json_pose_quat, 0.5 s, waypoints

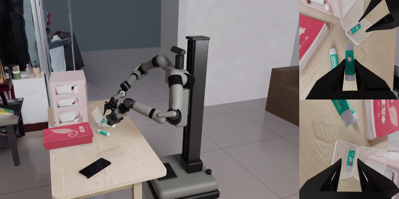R 528 -113 66, 50 25 -83, 86 -14 48, 42. L 523 31 69, 26 -64 -72, -90 -42 6, 24. Base. Camera 719 1643 824, -26 -90 -34, -96 28 0
{"right": {"position": [0.528, -0.113, 0.066], "rotation": [0.083, 0.700, 0.650, 0.283], "gripper": 0.042}, "left": {"position": [0.523, 0.031, 0.069], "rotation": [0.221, 0.789, -0.489, 0.299], "gripper": 0.024}, "base": [0.000, 0.000, 0.000]}

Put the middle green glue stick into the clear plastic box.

{"right": {"position": [0.531, -0.077, 0.079], "rotation": [0.047, 0.645, 0.699, 0.306], "gripper": 0.045}, "left": {"position": [0.531, 0.038, 0.080], "rotation": [0.244, 0.746, -0.552, 0.281], "gripper": 0.012}, "base": [0.000, 0.000, 0.001]}
